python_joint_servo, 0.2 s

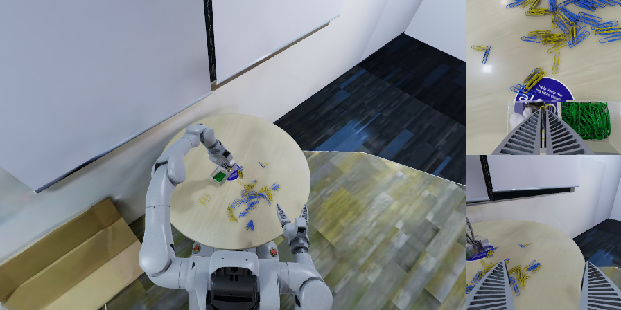R joints -142 5 8 -166 4 -23 8, 363 -256 165, 94 1 -34, 0 -100 -1, 119. L joints -33 9 153 -47 -59 -26 -53, 632 58 58, 5 -31 -95, -81 55 -22, 5. Camera -142 0 1317, 56 2 -83, 4 -100 0
right.servo_j([-2.481, 0.088, 0.139, -2.900, 0.076, -0.409, 0.134])
right.gripper.move(0.119)
left.servo_j([-0.583, 0.161, 2.664, -0.819, -1.026, -0.447, -0.918])
left.gripper.move(0.005)

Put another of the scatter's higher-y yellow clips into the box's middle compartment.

left.servo_j([-0.565, 0.156, 2.654, -0.781, -1.031, -0.455, -0.949])
left.gripper.move(0.011)
